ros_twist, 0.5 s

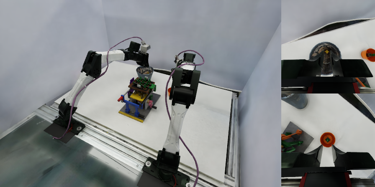R 529 -169 122, 56 44 -70, 60 -80 -2, 34. L 646 107 140, 83 -31 -47, -32 -94 6, 23. Camera -290 -340 692, 68 37 -63, 47 -88 -1

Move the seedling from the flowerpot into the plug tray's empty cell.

right_twist: {linear: {x: 0.002, y: 0.001, z: -0.003}, angular: {x: 0.00, y: -0.01, z: -0.01}}
right_gripper: {position: 0.035}
left_twist: {linear: {x: 0.000, y: 0.000, z: 0.000}, angular: {x: 0.00, y: 0.00, z: 0.00}}
left_gripper: {position: 0.024}
